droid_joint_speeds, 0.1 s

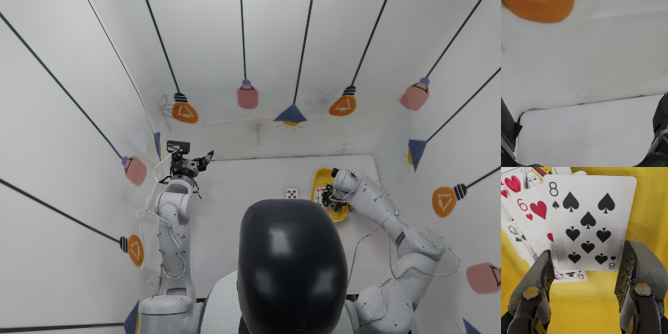R joints -23 -43 9 -74 10 46 56, 450 -293 20, 4 7 -100, -39 -92 -8, 55. L joints 72 -83 -93 -118 76 -5 -53, 556 246 339, 95 -14 -26, -14 -99 2, 120. Camera 15 35 1258, 45 1 -89, -2 -100 -2

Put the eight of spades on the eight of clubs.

[0.01, 0.00, 0.00, 0.00, 0.00, -0.01, 0.01, 0.59, 0.00, 0.00, 0.00, 0.00, 0.00, 0.00, 0.00, 0.00]
